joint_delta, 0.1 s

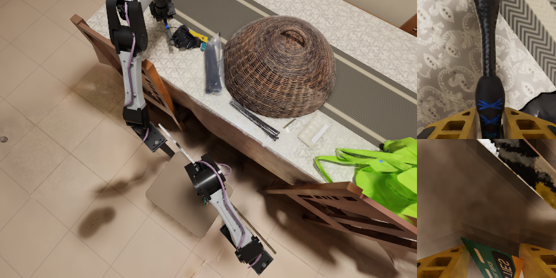R joints 79 162 53 18 -12 38, 10 -67 -288, -21 2 -98, 64 -76 -15, 41. L joints 36 132 114 -53 -9 -26, 404 642 67, 15 32 -94, 90 -44 0, 20. Camera 35 -62 809, 17 18 -97, 74 -68 0

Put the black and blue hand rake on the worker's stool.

R500500500500500500498 L500500500500500500493
